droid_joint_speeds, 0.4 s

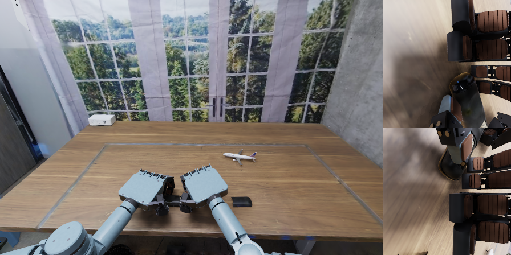R joints 140 -97 1 65 -53 -53 -81, 495 9 17, 14 7 -99, -99 0 -14, 6, tips -70 -84 96, -71 -105 108, -44 -102 97, -14 -82 62, 5 -92 53. L joints -138 -72 -14 103 37 -55 99, 484 98 8, 8 -12 -99, 100 -1 8, 39, tips -72 78 104, -80 134 114, -52 134 110, -12 82 61, 8 92 53. Torso joints 82. Base. Camera 50 0 526, 88 1 -47, 1 -100 0

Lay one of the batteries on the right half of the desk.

[0.07, -0.01, 0.08, 0.16, 0.20, -0.04, -0.28, 0.97, 0.000, 0.000, 0.000, 0.000, 0.000, 0.000, 0.000, 0.000, 0.000, 0.000, 0.000, 0.000, 0.000, 0.000, 0.000, 0.00, 0.00, 0.00, 0.00, 0.00, 0.00, 0.00, 0.97, 0.000, 0.000, 0.000, 0.000, 0.000, 0.000, 0.000, 0.000, 0.000, 0.000, 0.000, 0.000, 0.000, 0.000, 0.000, 0.000, 0.000, 0.000, 0.000]
